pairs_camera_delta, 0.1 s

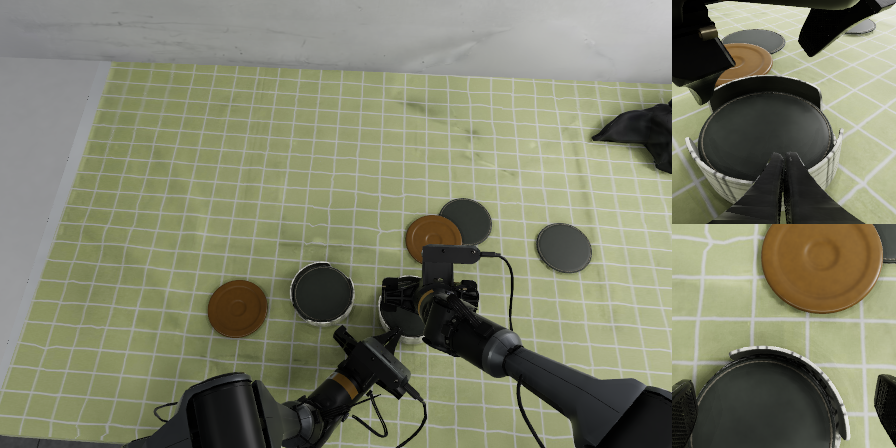R 149 109 903, 1 -9 100, 100 4 -1, 99. L 100 187 892, 65 -47 60, 72 62 -29, 0. Camera 931, 1 -43 -90

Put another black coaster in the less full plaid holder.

R: position x=+58 y=-28 z=+3 rotation rx=-3.0 ry=+0.4 rz=+0.6 grip=+1 | L: position x=-8 y=+19 z=+22 rotation rx=-3.5 ry=-3.8 rz=+2.1
